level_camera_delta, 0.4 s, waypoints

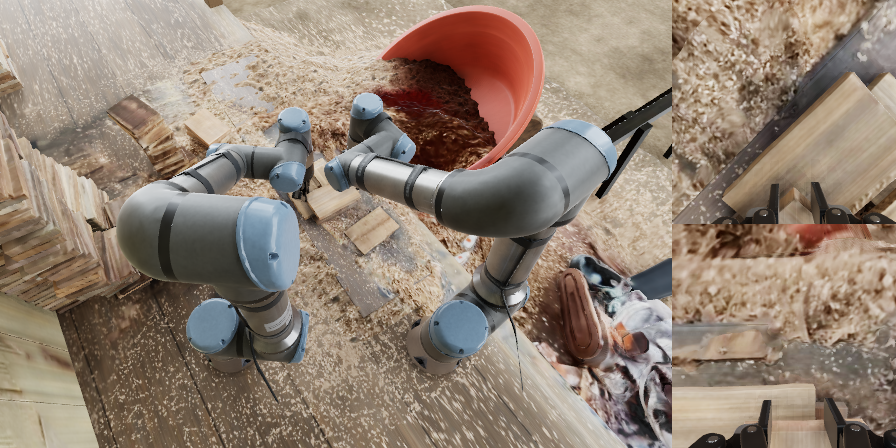R 80 927 661, -3 100 -2, 54 0 -84, 41. L -77 925 608, 3 100 -1, 22 0 98, 27. Camera 984, 2 88 48, 100 -2 0

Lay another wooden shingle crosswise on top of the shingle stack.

R493500503500500501500 L496499507501500499473
